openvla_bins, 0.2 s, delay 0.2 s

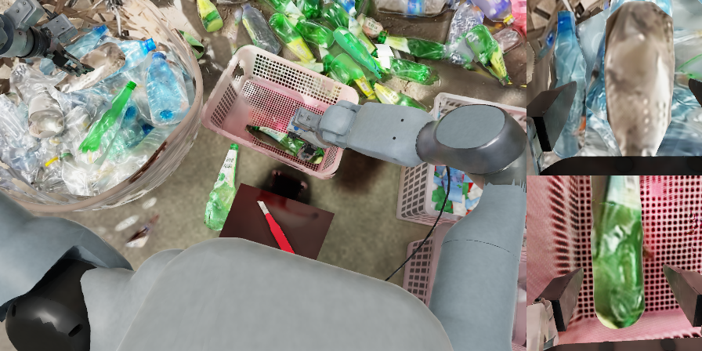R 114 -92 1178, -20 7 98, 37 -92 14, 70. L -440 -289 983, 20 -12 97, 66 75 -4, 89. Camera 1209, 0 -21 -98

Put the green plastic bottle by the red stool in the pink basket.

132 126 106 128 128 127 179 140 133 124 135 131 124 224
